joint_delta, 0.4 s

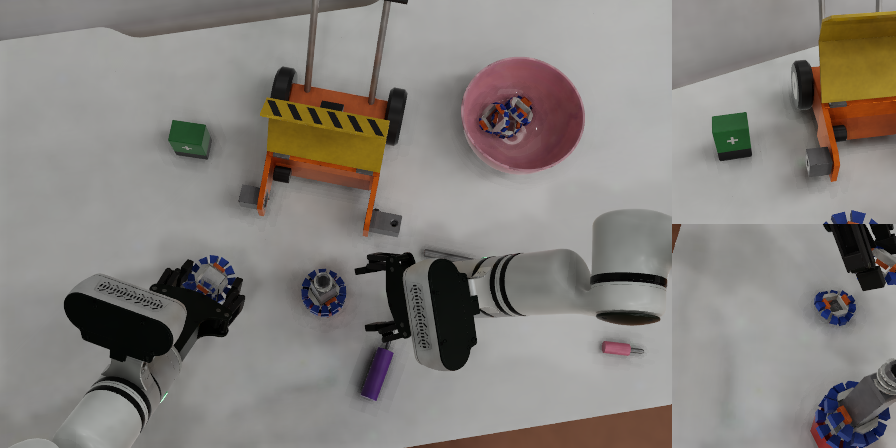R joints 54 77 -177 -92 63 5 -17, 293 -57 78, 17 57 -80, 97 3 22, 58. L joints -14 -86 152 114 9 -45 -63, 332 122 113, 61 -34 -71, -48 -88 0, 52. Camera 152 9 975, 25 -4 -97, -15 -99 0

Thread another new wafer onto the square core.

R456509620552853663011501 L434531544549454521546459
